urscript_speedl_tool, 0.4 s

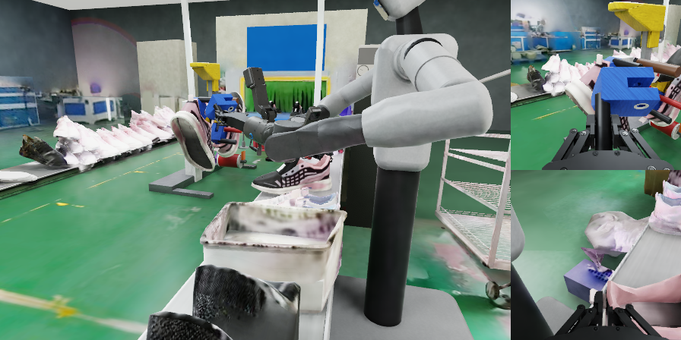R 240 236 1062, 29 26 -92, -96 5 -28, 4. L -91 79 913, -61 -15 78, 79 0 61, 17. Camera 328, 0 25 97, 100 -1 0

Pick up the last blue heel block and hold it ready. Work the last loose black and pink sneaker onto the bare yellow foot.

speedl(in_tool([0.000, 0.000, 0.000, 0.00, 0.00, 0.00]), a=5) # right
rq_move(255) # right
speedl(in_tool([-0.001, 0.001, 0.000, 0.00, 0.00, 0.00]), a=5) # left
rq_move(255) # left
